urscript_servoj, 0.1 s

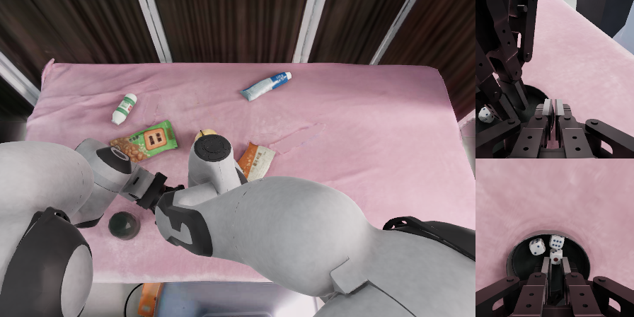R joints 22 25 11 -130 16 154 33, 428 67 29, -11 17 -98, -86 -51 0, 9. L joints -12 33 13 -126 -55 106 119, 399 103 27, -41 -72 -56, -87 49 0, 4. Camera 232 -37 851, 38 0 -93, -3 -100 -1
servoj([0.3925, 0.4294, 0.1992, -2.2724, 0.2832, 2.6849, 0.5687]) # right
rq_move(228) # right
servoj([-0.2063, 0.5727, 0.2342, -2.1991, -0.9665, 1.8555, 2.0685]) # left
rq_move(243) # left

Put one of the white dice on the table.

servoj([0.3951, 0.4403, 0.1972, -2.2605, 0.2802, 2.6838, 0.5715]) # right
rq_move(254) # right
rq_move(255) # left
